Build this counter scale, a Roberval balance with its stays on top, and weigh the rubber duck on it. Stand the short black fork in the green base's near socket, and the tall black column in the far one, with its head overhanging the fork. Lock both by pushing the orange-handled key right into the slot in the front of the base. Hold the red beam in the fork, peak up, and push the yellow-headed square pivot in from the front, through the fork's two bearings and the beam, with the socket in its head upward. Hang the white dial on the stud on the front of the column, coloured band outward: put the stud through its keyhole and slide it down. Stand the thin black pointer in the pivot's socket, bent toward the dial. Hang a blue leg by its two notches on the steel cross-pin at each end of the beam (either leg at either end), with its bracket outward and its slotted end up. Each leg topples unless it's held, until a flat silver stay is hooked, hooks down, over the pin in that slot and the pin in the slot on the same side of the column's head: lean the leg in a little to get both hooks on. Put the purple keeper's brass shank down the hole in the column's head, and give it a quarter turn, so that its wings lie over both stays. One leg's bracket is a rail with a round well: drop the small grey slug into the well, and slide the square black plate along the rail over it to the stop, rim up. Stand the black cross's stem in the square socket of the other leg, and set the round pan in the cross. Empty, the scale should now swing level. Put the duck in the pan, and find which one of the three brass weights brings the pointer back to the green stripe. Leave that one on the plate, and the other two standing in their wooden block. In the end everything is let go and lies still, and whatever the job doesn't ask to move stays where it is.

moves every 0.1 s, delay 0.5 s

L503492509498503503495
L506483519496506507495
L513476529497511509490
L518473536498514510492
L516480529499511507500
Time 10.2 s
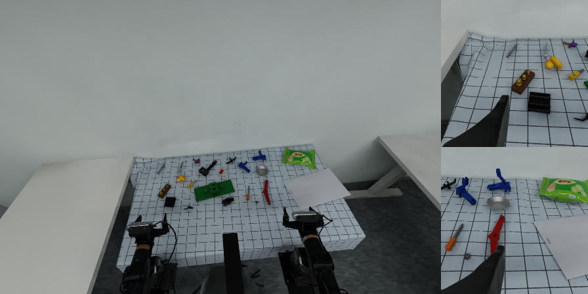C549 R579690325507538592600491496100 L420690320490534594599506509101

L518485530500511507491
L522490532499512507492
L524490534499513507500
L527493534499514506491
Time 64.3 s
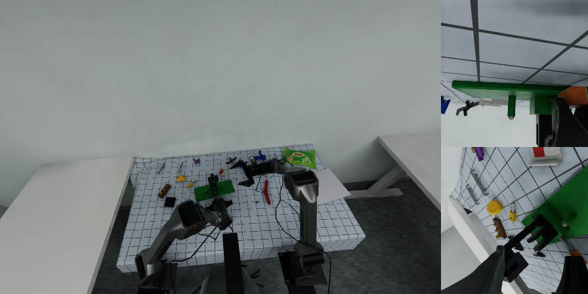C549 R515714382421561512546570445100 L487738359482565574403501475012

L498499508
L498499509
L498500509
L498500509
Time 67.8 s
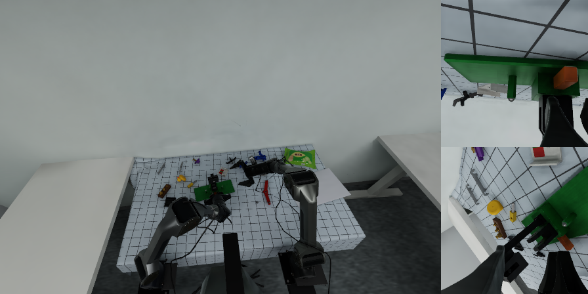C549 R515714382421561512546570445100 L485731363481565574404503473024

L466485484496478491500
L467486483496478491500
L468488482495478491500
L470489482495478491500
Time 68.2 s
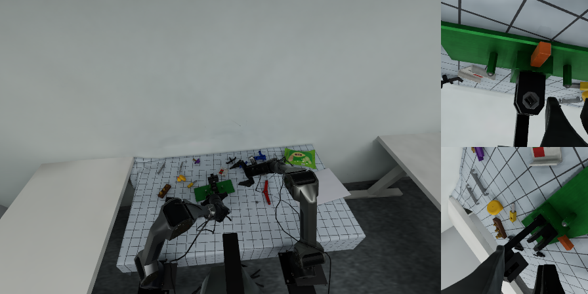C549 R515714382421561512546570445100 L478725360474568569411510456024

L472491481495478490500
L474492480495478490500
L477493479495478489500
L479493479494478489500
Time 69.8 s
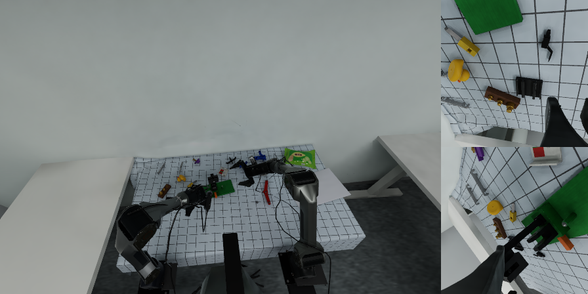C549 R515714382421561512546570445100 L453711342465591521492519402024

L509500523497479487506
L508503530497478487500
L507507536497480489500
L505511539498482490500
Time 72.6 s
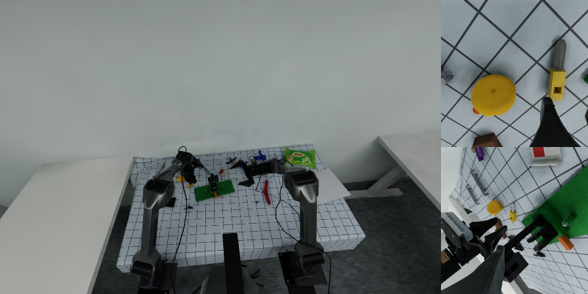C549 R515714382421561512546570445100 L447731386494600498566502425032

L503501502
L502500502
L501500502
hold
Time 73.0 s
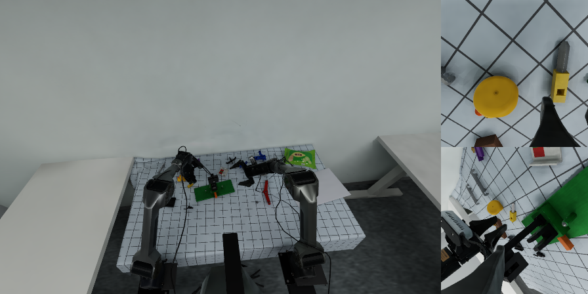C549 R515714382421561512546570445100 L447731386495600498567502425032

hold
hold
hold
L500508501
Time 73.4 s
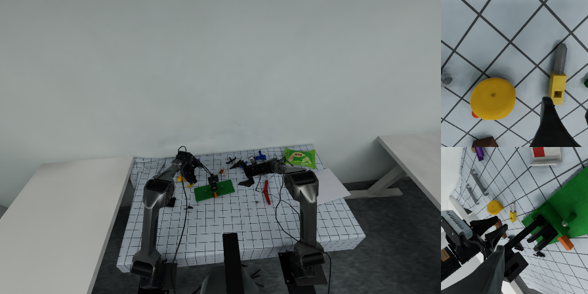C549 R515714382421561512546570445100 L447731386496600498567501426032

L500515501500499500500
L500518500
L500517499
L500515497
L499514496
L499513496
L499512496
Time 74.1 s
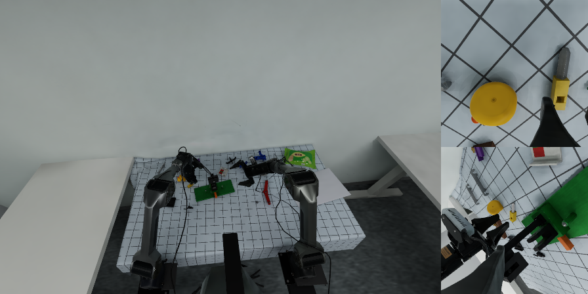C549 R515714382421561512546570445100 L447734387496600498568501427032

L499512496
L499512496
L499509496
L499506496499500501487
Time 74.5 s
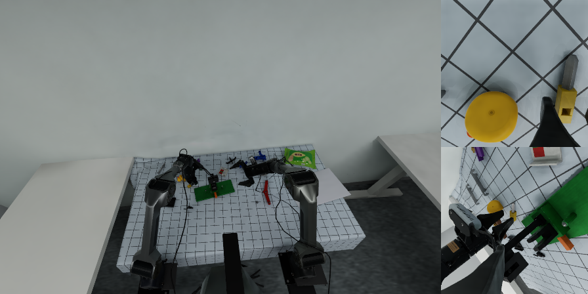C549 R515714382421561512546570445100 L447738387496600499568502427032

L499504496499500501487
L499503496499500501493
L499503496
L499503496
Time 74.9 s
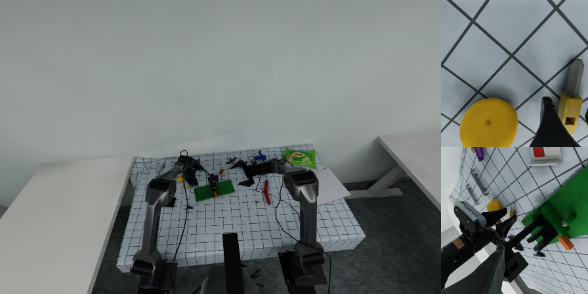C549 R515714382421561512546570445100 L447741387496600499568502427032

L499503497
L500502498500500501493
L500501499500500500493
hold
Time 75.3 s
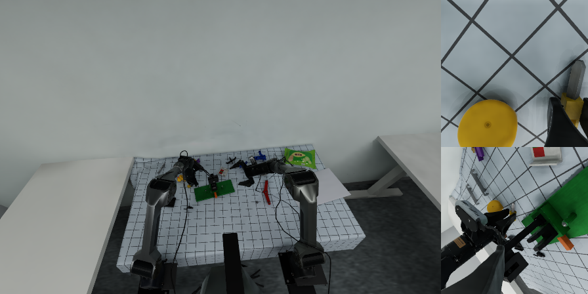C549 R515714382421561512546570445100 L447741387496600499569501428020

hold
hold
hold
L500500500500501500487
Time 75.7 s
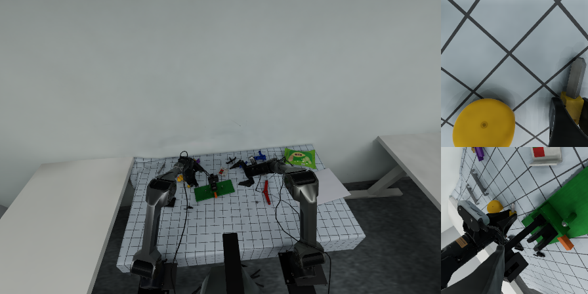C549 R515714382421561512546570445100 L447742386496600498569501428014

L500500500500501500487
L500499500500500500487
hold
hold
hold
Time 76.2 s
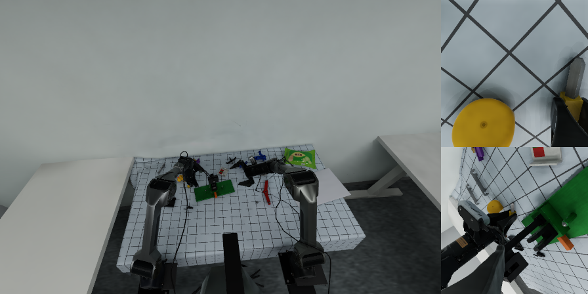C549 R515714382421561512546570445100 L447742386496600498569501428014

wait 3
L500492497500499500490
L499484493499497500490
L497481483498493501490
L495481475497489501490
L493485464496484502490
L493489459495482502490
L496492470497486501490
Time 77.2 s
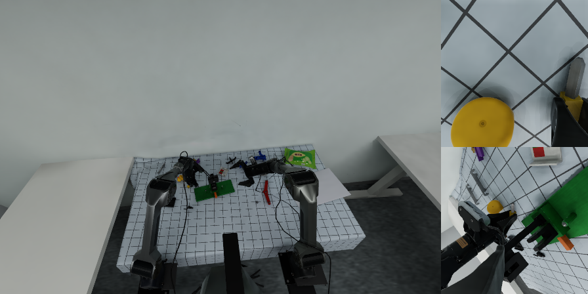C549 R515714382421561512546570445100 L447740385496600498570501429014

L498492471498485501490
L499492468500482502490
L500493475500485501490
L501494474500484502490
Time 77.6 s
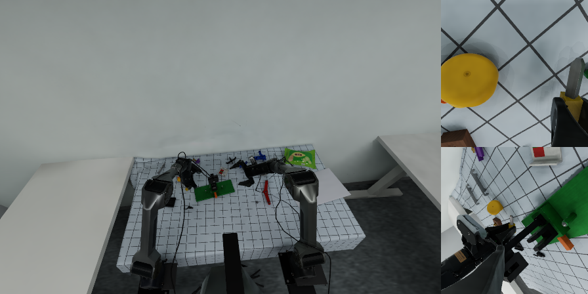C549 R515714382421561512546570445100 L445736375495600492579499439014

L501494471500482502490
L503494465501478502490
L505495465501476503490
L507497468503476503490
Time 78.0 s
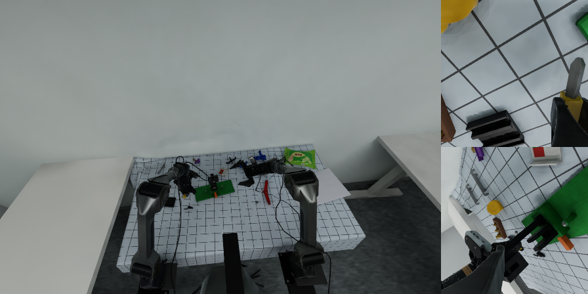C549 R515714382421561512546570445100 L444735364494599488589500453014

L509497470503476502490
L512498473504476502490
L514499475504476502490
L521500477505475501490
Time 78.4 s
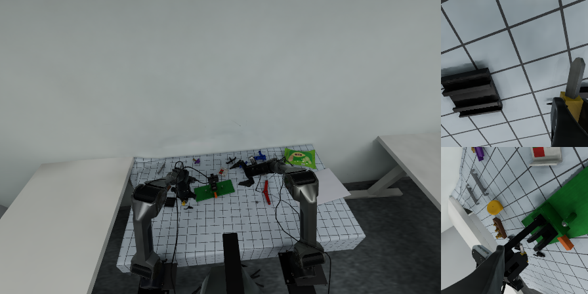C549 R515714382421561512546570445100 L444733353493599486596503472014

L526501478506475501490
L534502481507477499490
L540503484507478498490
L531502490506484498490
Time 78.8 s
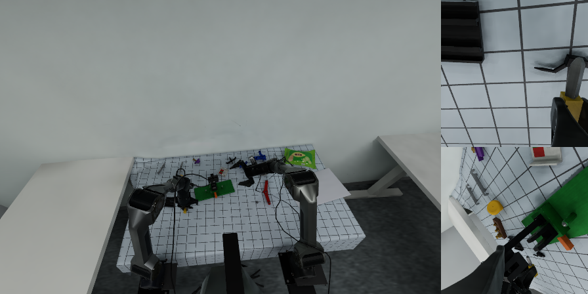C549 R515714382421561512546570445100 L447733342493599487600507498014

L533502492505487498490
L535502492504490497490
L533502493504492497490
L530505495503493497490
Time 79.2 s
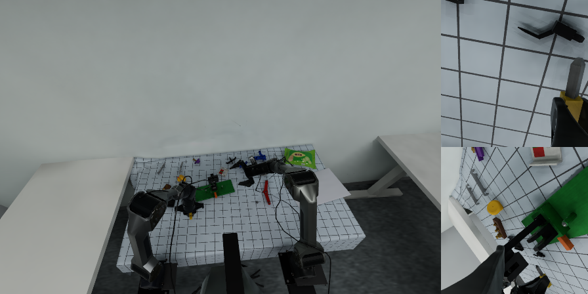C549 R515714382421561512546570445100 L456734336494599492597508522014

L527507498503494498490
L524507499502496498490
L517504501502497498490
L512506502502498498490
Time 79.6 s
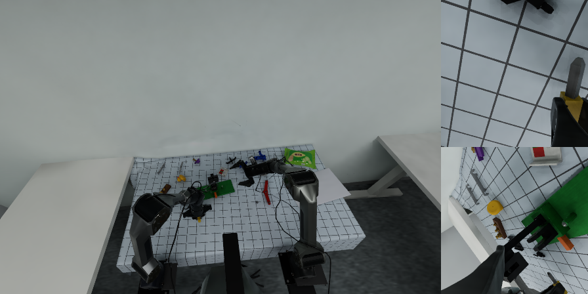C549 R515714382421561512546570445100 L466734332496600496594505532014

L509508502
L509510502
L507508501
L505508501
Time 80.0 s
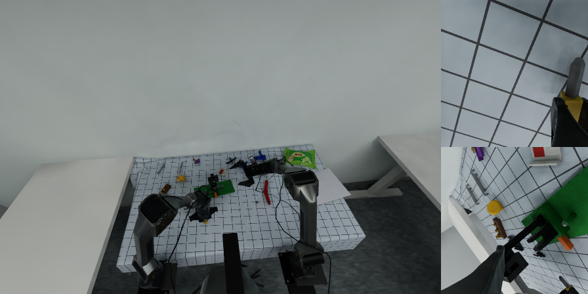C549 R515714382421561512546570445100 L472737331497600498593503536014

L505508502
L504509502
L504508501
L503505501
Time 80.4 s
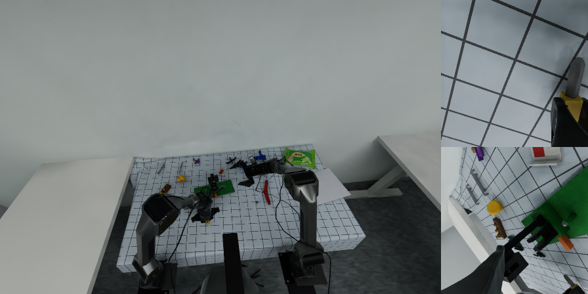C549 R515714382421561512546570445100 L474739331498600499593502537014

L503503501
L502502501
L502502501
L502501501
